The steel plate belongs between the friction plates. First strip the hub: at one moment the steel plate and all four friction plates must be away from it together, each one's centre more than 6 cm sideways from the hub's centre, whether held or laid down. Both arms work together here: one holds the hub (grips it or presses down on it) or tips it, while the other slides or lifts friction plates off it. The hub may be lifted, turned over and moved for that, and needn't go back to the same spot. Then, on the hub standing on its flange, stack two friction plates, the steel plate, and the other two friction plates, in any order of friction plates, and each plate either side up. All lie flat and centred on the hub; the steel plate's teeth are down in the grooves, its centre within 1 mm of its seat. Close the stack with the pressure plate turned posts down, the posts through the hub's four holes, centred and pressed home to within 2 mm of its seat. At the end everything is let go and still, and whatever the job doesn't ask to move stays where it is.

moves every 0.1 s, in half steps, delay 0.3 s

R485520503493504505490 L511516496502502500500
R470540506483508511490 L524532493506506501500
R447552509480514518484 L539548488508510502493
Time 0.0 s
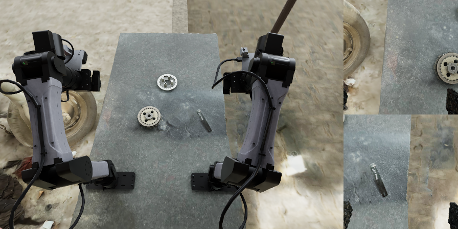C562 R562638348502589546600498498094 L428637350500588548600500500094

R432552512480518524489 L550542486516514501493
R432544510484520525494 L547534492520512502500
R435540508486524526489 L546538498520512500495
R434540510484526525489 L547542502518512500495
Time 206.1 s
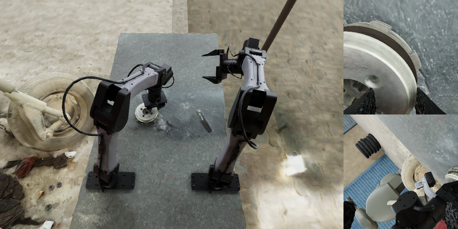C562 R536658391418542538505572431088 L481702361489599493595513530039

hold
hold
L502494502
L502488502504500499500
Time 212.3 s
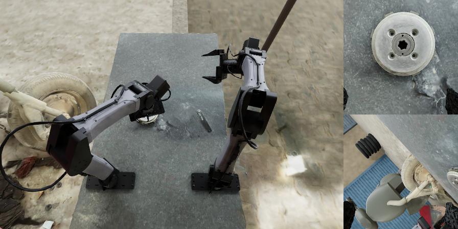C562 R536658391418542538505572431088 L475682347487594532596503529093

L505492513509498496500
L505492513509498496500
L505492513509498496500
L505492513509498496500
L505492513509496496500
L505492513509498496500
L505492513509498496500
L505492513509498496500
L505492513509498496500
L505492513509498496500
L504492511507498497500
L504492511507498497500
L504492511507498497500
L504492511507498497500
L504492511507498497500
L504492511507498497500
L502492511507498497500
L502492509507498497500
L500494508504498499500
L499494506
L499494506
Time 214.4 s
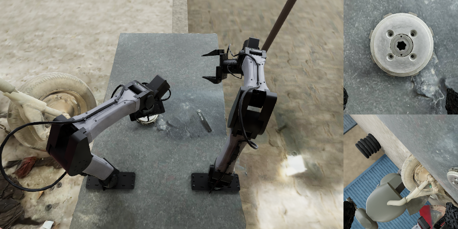C562 R536658391418542538505572431088 L475682348488594533596502529093

L499494504
L499494504
L499494504
L499494504
L499496504
L497496503
L497496503
L497496503
L497496503
L497496503
L499496504
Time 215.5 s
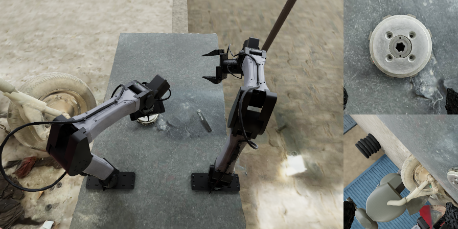C562 R536658391418542538505572431088 L475682348488594533596502530093

done
